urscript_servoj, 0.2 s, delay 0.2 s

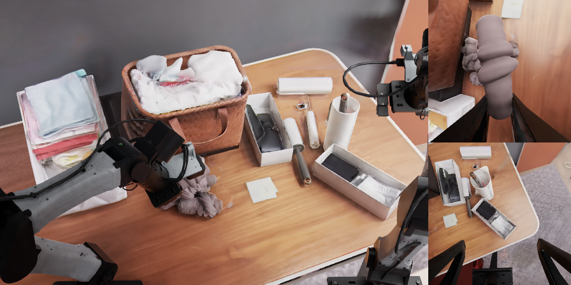R joints -13 76 98 -84 -6 -11, 269 -355 323, 47 0 -88, -1 -100 -1, 98. L joints -45 59 49 -52 -6 21, 187 146 164, 41 -26 -88, -85 -46 -26, 30. Camera -540 62 1116, 67 -1 -74, -2 -100 0
servoj([-0.2182, 1.3262, 1.7114, -1.4740, -0.0999, -0.1842]) # right
rq_move(0) # right
servoj([-0.7941, 1.0215, 0.8574, -0.9128, -0.1101, 0.3647]) # left
rq_move(177) # left

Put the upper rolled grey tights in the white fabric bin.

servoj([-0.3324, 1.0026, 0.9854, -1.2265, -0.0271, 0.2988]) # left
rq_move(185) # left
